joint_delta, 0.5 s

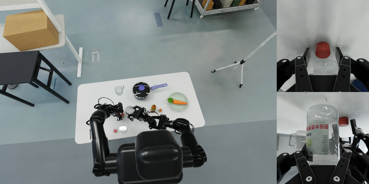R joints 46 2 3 68 -118 1 -20, 397 106 82, 57 68 -46, -76 65 1, 68. L joints -84 9 65 -56 87 10 -32, 378 176 18, 3 -34 -94, 100 8 0, 55. Camera 46 40 1272, 40 -3 -92, -9 -100 -1

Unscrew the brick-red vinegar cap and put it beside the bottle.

R500495498506501500497519 L467512501465500496501501
